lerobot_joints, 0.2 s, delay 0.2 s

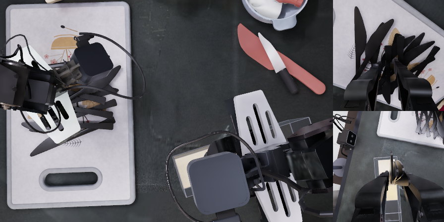R joints 23 -8 21 -4 46 10, -153 -70 212, -16 52 -84, 96 28 -1, 14. L joints -10 3 38 2 49 -41, -57 177 39, 1 0 -100, 84 54 0, 19. Camera -116 -2 709, 7 -2 -100, 0 -100 2
{"right_j1.pos": 23.4, "right_j2.pos": -8.5, "right_j3.pos": 20.7, "right_j4.pos": -3.9, "right_j5.pos": 45.7, "right_j6.pos": 10.0, "right_grip.pos": 22, "left_j1.pos": -10.0, "left_j2.pos": 2.8, "left_j3.pos": 38.1, "left_j4.pos": 1.6, "left_j5.pos": 49.1, "left_j6.pos": -41.4, "left_grip.pos": 30}

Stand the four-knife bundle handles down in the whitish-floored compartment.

{"right_j1.pos": 25.3, "right_j2.pos": -1.6, "right_j3.pos": 24.7, "right_j4.pos": -6.6, "right_j5.pos": 35.0, "right_j6.pos": 13.7, "right_grip.pos": 0, "left_j1.pos": -10.0, "left_j2.pos": 2.8, "left_j3.pos": 38.1, "left_j4.pos": 1.6, "left_j5.pos": 49.1, "left_j6.pos": -41.4, "left_grip.pos": 30}
